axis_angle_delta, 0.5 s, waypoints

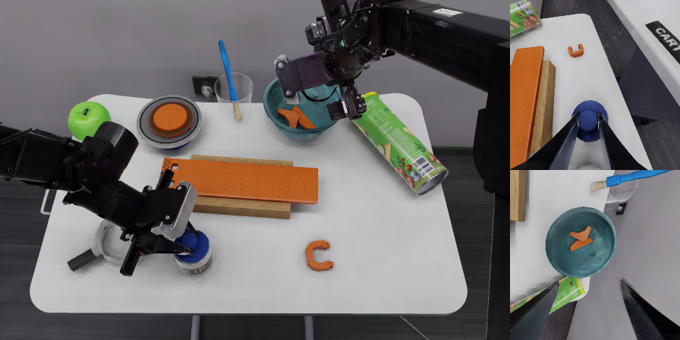R 500 -145 145, 43 11 -90, 86 26 44, 87. L 231 84 75, -19 -72 -67, -97 25 1, 25. Camera -33 -27 708, 53 1 -85, 0 -100 -1

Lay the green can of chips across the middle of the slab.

right position: -0.6 -3.4 -1.1; rotation: 0.34 0.32 -0.88 24.3; gripper: 8.8
left position: 0.0 0.4 -0.9; rotation: 0.98 -0.18 0.00 2.6; gripper: 0.0
